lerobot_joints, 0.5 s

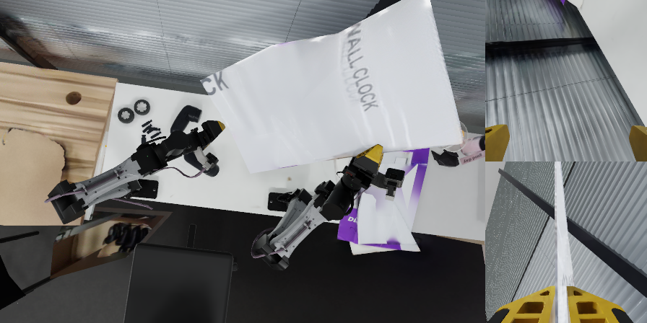R joints -38 36 48 46 -15 94, 150 -373 584, 56 -11 82, 70 -46 -54, 5. L joints -54 60 43 -5 4 89, 204 11 239, 49 -78 -39, -23 31 -92, 84. Camera 6 -6 1390, 10 -7 -99, 10 -99 8
{"right_j1.pos": -38.3, "right_j2.pos": 35.9, "right_j3.pos": 47.7, "right_j4.pos": 45.8, "right_j5.pos": -14.9, "right_j6.pos": 93.7, "right_grip.pos": 5, "left_j1.pos": -54.4, "left_j2.pos": 60.1, "left_j3.pos": 42.6, "left_j4.pos": -5.5, "left_j5.pos": 3.8, "left_j6.pos": 89.4, "left_grip.pos": 89}

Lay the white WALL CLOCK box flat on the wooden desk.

{"right_j1.pos": -27.2, "right_j2.pos": 36.2, "right_j3.pos": 51.1, "right_j4.pos": 44.6, "right_j5.pos": -10.5, "right_j6.pos": 85.2, "right_grip.pos": 0, "left_j1.pos": -50.0, "left_j2.pos": 55.8, "left_j3.pos": 34.1, "left_j4.pos": 17.2, "left_j5.pos": 11.1, "left_j6.pos": 97.2, "left_grip.pos": 89}
